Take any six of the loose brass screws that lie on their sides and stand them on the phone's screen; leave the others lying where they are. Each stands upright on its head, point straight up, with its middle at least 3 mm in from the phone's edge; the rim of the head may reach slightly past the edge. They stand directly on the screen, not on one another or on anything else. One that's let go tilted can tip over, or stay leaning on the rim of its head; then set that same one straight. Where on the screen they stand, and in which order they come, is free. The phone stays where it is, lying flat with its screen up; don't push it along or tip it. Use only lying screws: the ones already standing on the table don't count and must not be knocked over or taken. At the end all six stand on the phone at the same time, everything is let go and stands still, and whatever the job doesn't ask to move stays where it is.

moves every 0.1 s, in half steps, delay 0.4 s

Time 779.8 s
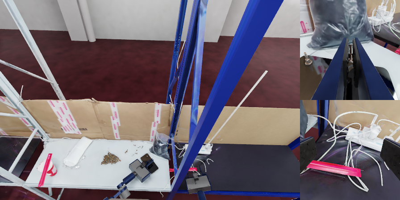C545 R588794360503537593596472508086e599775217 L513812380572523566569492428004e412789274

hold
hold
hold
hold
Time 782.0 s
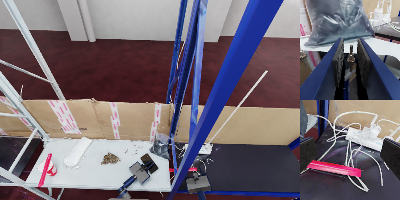C545 R588794360503537593596472508086e599775217 L514818380574510567567500426017e418787270

L472466474
L476474485488498508500
L482492498474498517500
L476498504471498521500
L466496512471496521500
L458494519473496520500
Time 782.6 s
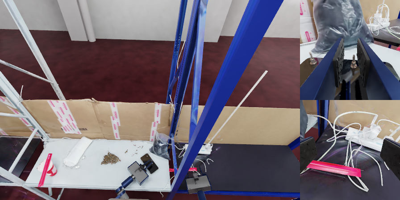C545 R588794360503537593596472508086e599775217 L511813377573512567568499426016e412789269

L452498521471496521500
L447498523471496521500
L440498527473496520500
L438500528473494520500e500478555
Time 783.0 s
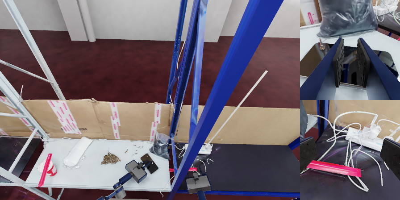C545 R588794360503537593596472508086e599775217 L505813378568537563570493429016e400789279

L436500529473494520500e513478549
L464498517484496510500
L464498517485496512500
L444506522477494519500
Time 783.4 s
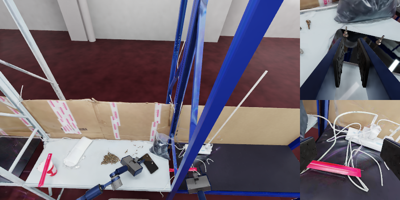C545 R588794360503537593596472508086e599775217 L492813383558560555574490433016e393785296

L460498520485496512500
L460502518485496512500
L443508524477492519500
L463504515486496513500
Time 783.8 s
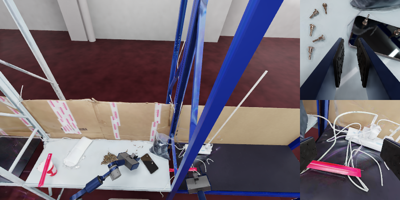C545 R588794360503537593596472508086e599775217 L482814387549575545577488438016e394780305

L464502517486496513500
L448510522477492519500
L467502516485494512500
L475500513487496511500
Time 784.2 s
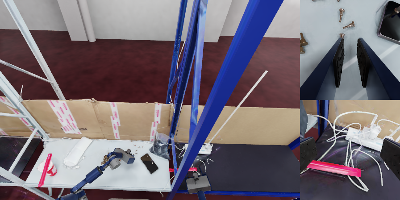C545 R588794360503537593596472508086e599775217 L471815392537585537581489443016e395773315

L467508514484494516500
L470508512486494515500
L478506510486496513500
L482506508486496513500
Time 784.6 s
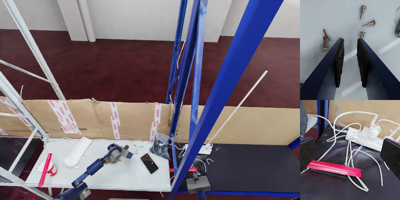C545 R588794360503537593596472508086e599775217 L463816395527592527585490447016e397765323

L484504510489494510500
L489502506492496507500
L492502503496498506500
L494504502493498509500
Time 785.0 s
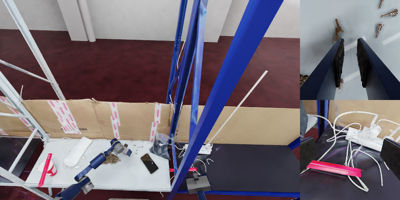C545 R588794360503537593596472508086e599775217 L457818397516597517587494452016e402758329

L494506502489496512500
L497506503489496512500
L497506503489496510500
L499500503494496506500
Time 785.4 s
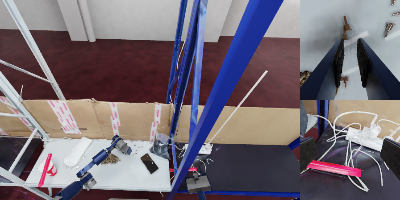C545 R588794360503537593596472508086e599775217 L455819398509599511589497454016e406752332

L501496502
hold
hold
hold
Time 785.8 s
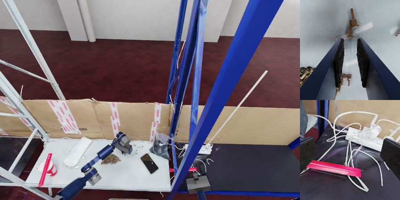C545 R588794360503537593596472508086e599775217 L453821398500600503590501457016e414743336

L498508501
L498516501499498498500
L496516501
L498512501
L498508501
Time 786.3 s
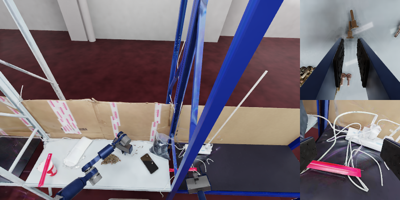C545 R588794360503537593596472508086e599775217 L453821399500600503591501458016e415741336

L500508500
L500510500
L500510500
L500508500
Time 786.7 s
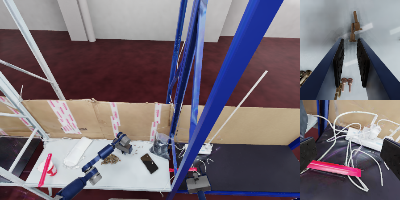C545 R588794360503537593596472508086e599775217 L453823400501600503591501459016e415741336

hold
hold
hold
hold
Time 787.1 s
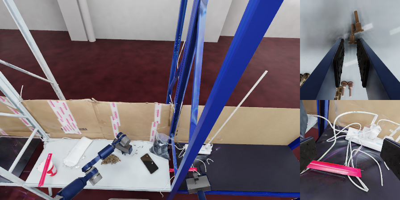C545 R588794360503537593596472508086e599775217 L453824400501600503591501459016e416741336

L500500500498500501495
L500500500500500500495
L501498502500500500493
L497502499498498501494
L500500500500500500495
L500500500500500500495
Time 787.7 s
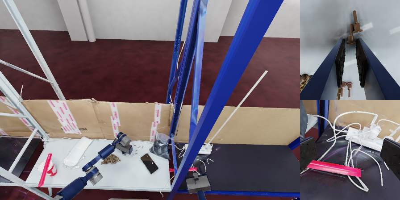C545 R588794360503537593596472508086e599775217 L453825400501600503591500459013e417740336

L500500500500500500495
L500500500500500500505
hold
hold
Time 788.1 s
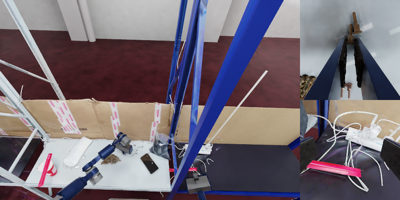C545 R588794360503537593596472508086e599775217 L453825400501600503591500459009e417740336

hold
L500486500
L500474500
L506474481
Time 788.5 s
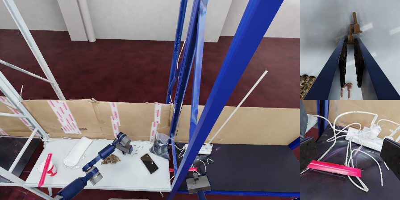C545 R588794360503537593596472508086e599775217 L453825400501600503591501459009e416740336

L511478464500502500500
L509488471
L507504477500502500500
L507510478
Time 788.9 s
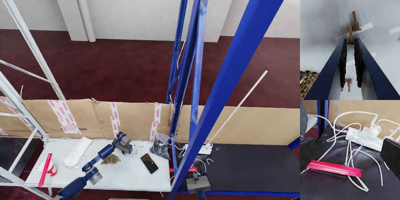C545 R588794360503537593596472508086e599775217 L454821399501600503591501459009e415742336

L505512479500502500500
L505510483
L504508488
L502506493
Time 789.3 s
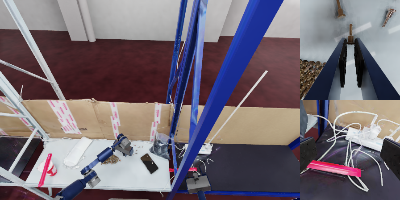C545 R588794360503537593596472508086e599775217 L456820393502600503591500458009e413748333

L501508497
L500510500
L500510500
L500510500
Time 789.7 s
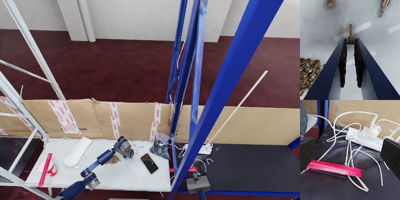C545 R588794360503537593596472508086e599775217 L457822390502600503590500457009e412751332

L500508500
hold
hold
hold
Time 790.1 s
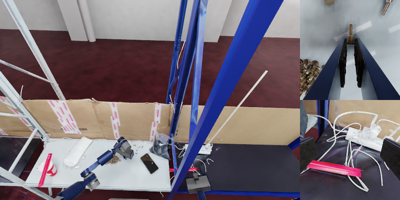C545 R588794360503537593596472508086e599775217 L457824389501600503590500457009e412752331

hold
L500496500500502500514
L500494500500502500509
L500484500
L500474500
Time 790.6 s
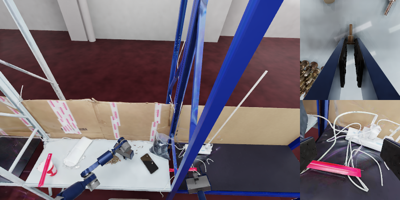C545 R588794360503537593596472508086e599775217 L456824389501600503590500457009e412752331

L503482509
L508494516
L508496518502500499500
L507496514
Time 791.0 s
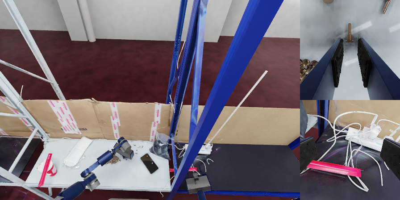C545 R588794360503537593596472508086e599775217 L457823389501600503590500456018e412752331

L506496511
L505498509
L505498509502500499500
L506498511
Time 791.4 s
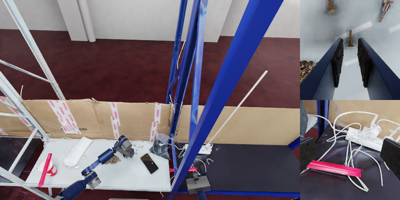C545 R588794360503537593596472508086e599775217 L457821392501600503590501456018e414749333

L503498509
L502498506
hold
hold
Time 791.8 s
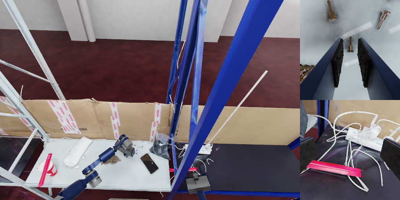C545 R588794360503537593596472508086e599775217 L459821394501600504590501456018e415746334

hold
L502508499
L501514502499500498500
L501514502
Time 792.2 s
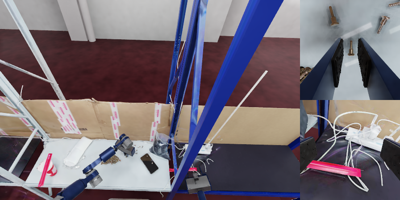C545 R588794360503537593596472508086e599775217 L459821395501600504590501456018e416745334

L500510500
L500506500
L500506500
L500510500
L501510502
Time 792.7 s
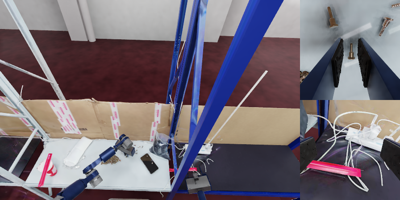C545 R588794360503537593596472508086e599775217 L459823395502600504590500456018e416745334

L500508500
L500504500
hold
hold
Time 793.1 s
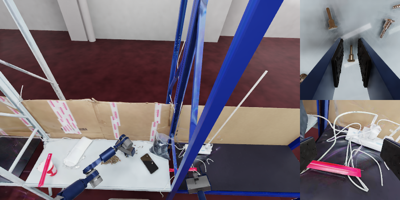C545 R588794360503537593596472508086e599775217 L459824396502600504590500456018e417745334

hold
L500500500502502499495
L500500500502502499495
L500502500500500500492
L502500499500500500493
L498498501500500500495
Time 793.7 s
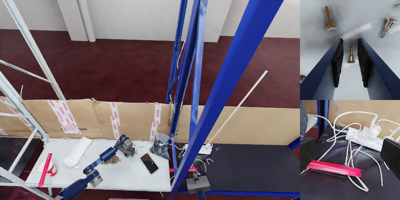C545 R588794360503537593596472508086e599775217 L459825396502600504590500456017e417745334

L500500500500500500495
hold
hold
hold
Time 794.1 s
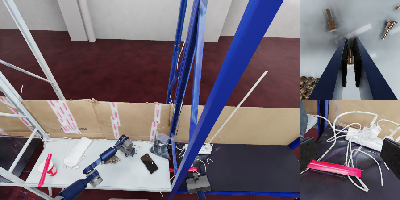C545 R588794360503537593596472508086e599775217 L459825396502600505590500456005e416746334

L500500500500500500505
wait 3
L506478500511504488500
L513458500522508478500
L517472494525510474500
L530480494527510474500
L537486491526508476500
L544486491526508476500
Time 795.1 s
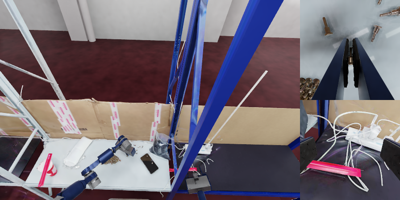C545 R588794360503537593596472508086e599775217 L462821396510599511588496453004e412751331

L551486489528508476500
L555488487528508477500
L561488487528508477500
L561488487528508477500
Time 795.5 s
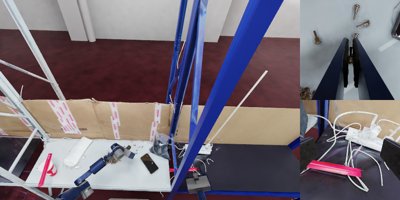C545 R588794360503537593596472508086e599775217 L469816395529591528584490446004e400766322

L563490487528508477500
L563492487528506477500
L561496485530506477500e519538426
L557498487529506479500e523532426
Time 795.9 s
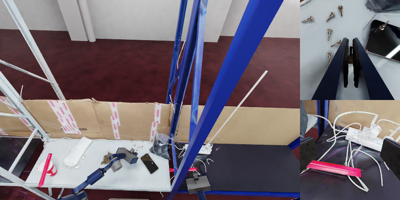C545 R588794360503537593596472508086e599775217 L482813393547576545578488438004e397776311

L535502490515504488500
L527500493515502488500
L534498494522502484500
L532498493519504487500
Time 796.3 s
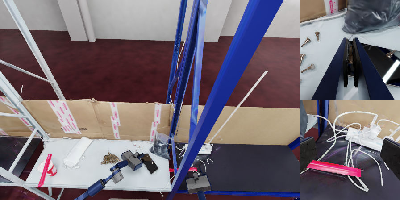C545 R588794360503537593596472508086e599775217 L496810390561555557572490432004e398784297

L525504493517502488500
L520502495517502488500
L515504495514502491500
L512502498512500492500
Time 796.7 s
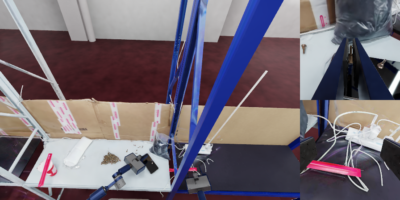C545 R588794360503537593596472508086e599775217 L503811389567540562570493429004e401787288

L510500499508500493500
L506502498510502492500
L506506498514502491500
L508506499516500490500
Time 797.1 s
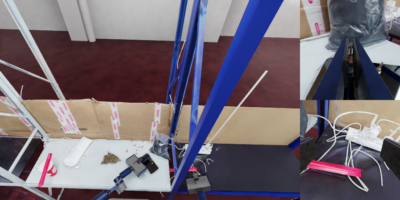C545 R588794360503537593596472508086e599775217 L506811388571527565569496427004e405788282

L506506500516500490500
L504502499508500493500
hold
hold
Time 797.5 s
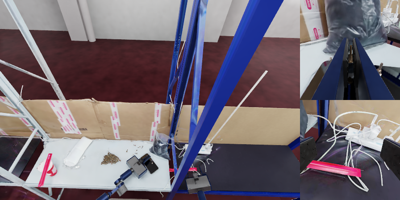C545 R588794360503537593596472508086e599775217 L508812388573516567568498427004e408788279

hold
hold
L500506500
L500512500
